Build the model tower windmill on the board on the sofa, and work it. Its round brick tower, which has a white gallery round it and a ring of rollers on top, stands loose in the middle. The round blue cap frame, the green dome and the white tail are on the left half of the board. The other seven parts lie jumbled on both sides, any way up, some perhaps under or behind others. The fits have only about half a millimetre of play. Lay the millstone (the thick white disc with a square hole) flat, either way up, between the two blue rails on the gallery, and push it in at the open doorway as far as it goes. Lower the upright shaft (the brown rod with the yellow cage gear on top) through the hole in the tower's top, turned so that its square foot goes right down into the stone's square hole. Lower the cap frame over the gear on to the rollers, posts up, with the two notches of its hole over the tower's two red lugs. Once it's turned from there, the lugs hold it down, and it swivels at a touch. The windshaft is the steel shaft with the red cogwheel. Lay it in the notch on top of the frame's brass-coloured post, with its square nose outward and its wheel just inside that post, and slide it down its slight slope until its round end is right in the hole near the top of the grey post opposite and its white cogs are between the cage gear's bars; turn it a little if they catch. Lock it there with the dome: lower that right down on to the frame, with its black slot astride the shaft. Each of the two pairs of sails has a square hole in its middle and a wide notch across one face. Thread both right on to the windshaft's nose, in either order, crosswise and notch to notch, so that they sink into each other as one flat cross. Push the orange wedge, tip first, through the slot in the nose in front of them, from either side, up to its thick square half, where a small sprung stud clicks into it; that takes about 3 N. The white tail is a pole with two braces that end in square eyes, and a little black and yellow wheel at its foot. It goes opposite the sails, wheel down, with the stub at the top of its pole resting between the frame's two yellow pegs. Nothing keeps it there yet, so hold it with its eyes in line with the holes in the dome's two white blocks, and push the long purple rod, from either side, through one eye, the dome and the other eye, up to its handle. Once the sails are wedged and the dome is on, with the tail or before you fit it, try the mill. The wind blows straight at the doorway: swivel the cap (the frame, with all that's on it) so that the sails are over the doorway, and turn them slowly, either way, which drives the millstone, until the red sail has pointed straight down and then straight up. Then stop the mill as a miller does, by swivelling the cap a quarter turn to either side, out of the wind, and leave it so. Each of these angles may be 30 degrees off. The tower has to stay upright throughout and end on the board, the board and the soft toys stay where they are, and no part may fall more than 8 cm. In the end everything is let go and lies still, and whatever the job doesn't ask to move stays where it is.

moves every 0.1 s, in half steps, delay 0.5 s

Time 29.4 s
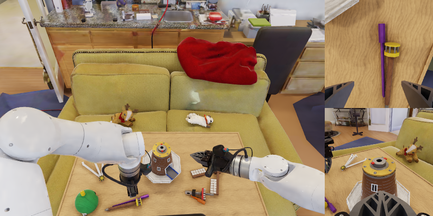C543 R532685377418534546549500587000e621616282 L470714357495600503526504403055e431585316

L510518494e532504508
L510514497498502501500e533500507
L503512498500502504500
L505510502
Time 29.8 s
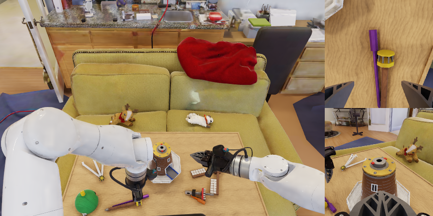C543 R532685377418534546549500587000e621616282 L474720355492600500523502403055e439587320

L507514496497502502500
L505510497
L502504499
Le511496499
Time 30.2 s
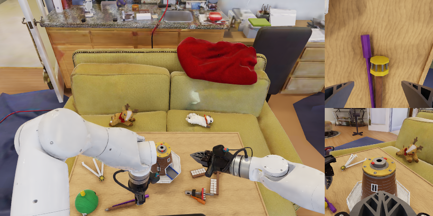C543 R532685377418534546549500587000e621616282 L476723354491600499522501403055e443589322

Le511496499
L497500504
L497500504
hold
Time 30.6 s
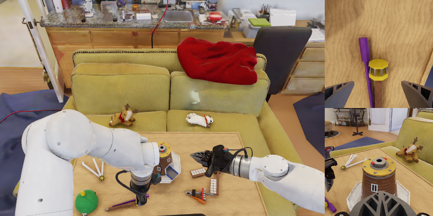C543 R532685377418534546549500587000e621616282 L477725353490599497521500402055e446590322

hold
hold
hold
hold
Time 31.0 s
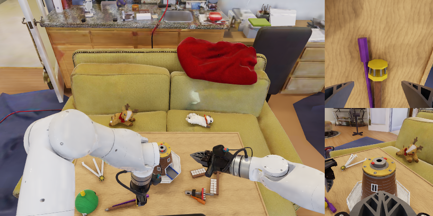C543 R532685377418534546549500587000e621616282 L477725353490599497521500402055e447590322

hold
L500518500
L500532500
L498538497
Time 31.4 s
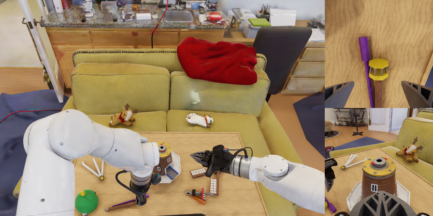C543 R532685377418534546549500587000e621616282 L477725353490599497521500402055e447590322

L498534497502500499500
L499522498
L498516497
L498516497
L497518499
L497518499
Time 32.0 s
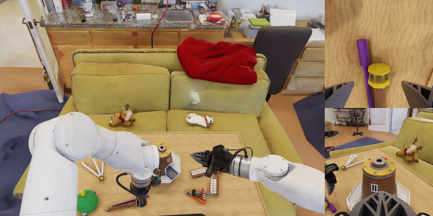C543 R532685377418534546549500587000e621616282 L477730354490599497521500402055e448593324

L497518499
L497516499
L500510500500502500460
L500504500500502500460
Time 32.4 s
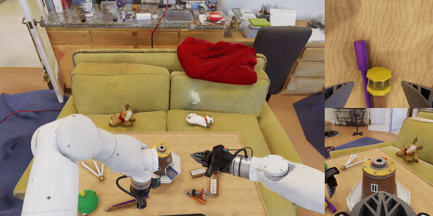C543 R532685377418534546549500587000e621616282 L477734354490600498522500402055e447596325

L500502500500500500460
L499502498500500500473
L499502498500500500473
L499502498498500501473
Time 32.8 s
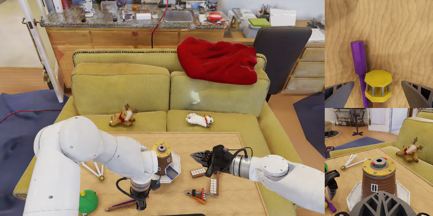C543 R532685377418534546549500587000e621616282 L476737354490600498522500402048e448598325

hold
hold
hold
hold
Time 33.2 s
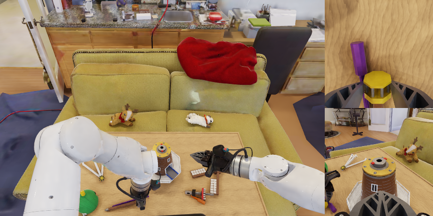C543 R532685377418534546549500587000e621616282 L476737354490600498521500402028e448598325

L502452503503498498490
L506404506506496494490
L516390528516490484490
L520408537523484476490e418446459
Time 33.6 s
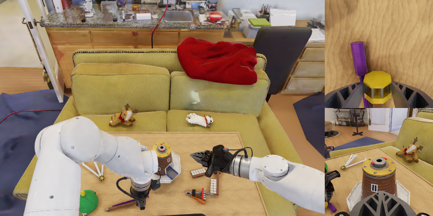C543 R532685377418534546549500587000e621616282 L476737354490600498521500402028e448598325

L521420534524482473490e410464458
L525420532523482471490
L526418534523484471490
L523418533524484473490
L523418533524484473490
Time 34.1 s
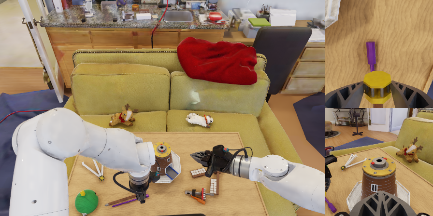C543 R532685377418534546549500587000e621616282 L478722356497600505527505404028e441587320

L525418532522484474490e432500456
L523418533522482474490e433508457
L525420532523482471490
L525420532523484471490
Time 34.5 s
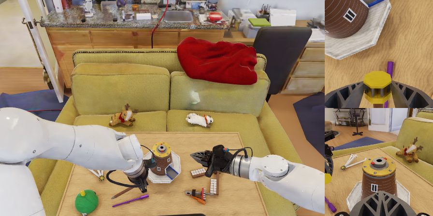C543 R532685377418534546549500587000e621616282 L482707363515596522541514410028e425582312

L522420531524484473490
L522418531524484473490
L523420529524484473490
L524422530524484473490e468526483
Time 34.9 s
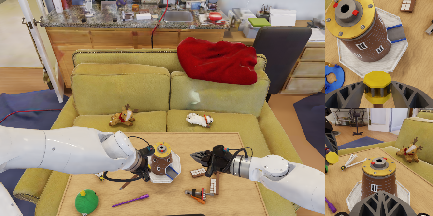C543 R532685377418534546549500587000e621616282 L486691370528587539555519419028e412581303

L524428530521484472490e475530491
L524442528521484472490
L522454527522484474490
L524462526522484474490
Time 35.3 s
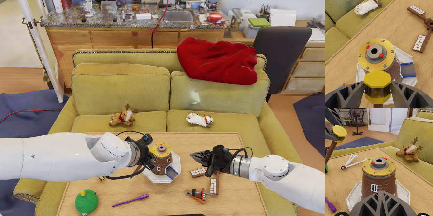C543 R532685377418534546549500587000e621616282 L490676377538573557568520430028e404583297

L524462526519484473490
L525476520517486477490
L521488518516488480490
L517500514512492484490e516532532
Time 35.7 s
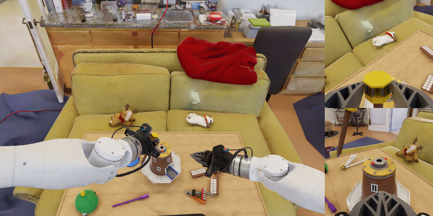C543 R532685377418534546549500587000e621616282 L494662385542553573580516442028e401588296

L509502509505496493490e506524519
L508498510505496493490
L509492511509494491490
L511498512509494491490
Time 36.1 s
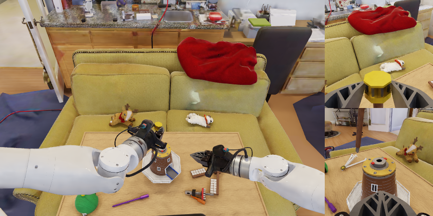C543 R532685377418534546549500587000e621616282 L498654390540534585589509455028e403592302

L511498512509494491490
L510496513509494491490
L508498507505496493490
L505500502
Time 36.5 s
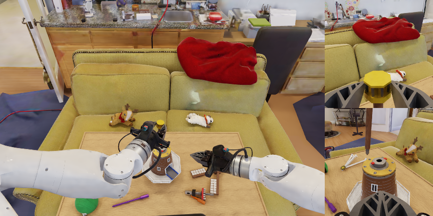C543 R532685377418534546549500587000e621616282 L500654393539526589591504459028e405596306

hold
L501496502
L501494502
L501494502
